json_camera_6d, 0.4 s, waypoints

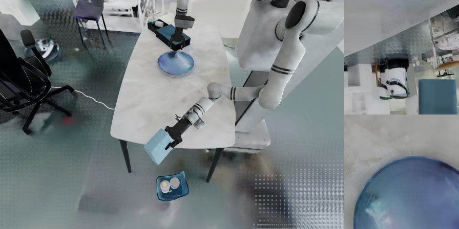R 28 -426 950, -11 56 82, -99 -5 -10, 63. L -31 117 620, -70 67 -23, 68 54 -49, 35. Camera 700, 2 -55 -83
{"right": {"position": [0.028, -0.426, 0.950], "rotation": [0.016, 0.830, -0.558, -0.994, -0.047, -0.098], "gripper": 0.063}, "left": {"position": [-0.031, 0.117, 0.620], "rotation": [0.202, 0.502, 0.841, 0.681, 0.545, -0.489], "gripper": 0.035}}

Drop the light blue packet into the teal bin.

{"right": {"position": [0.028, -0.426, 0.950], "rotation": [0.015, 0.830, -0.557, -0.994, -0.047, -0.098], "gripper": 0.064}, "left": {"position": [0.040, 0.157, 0.603], "rotation": [0.113, 0.427, 0.897, 0.845, 0.434, -0.313], "gripper": 0.000}}
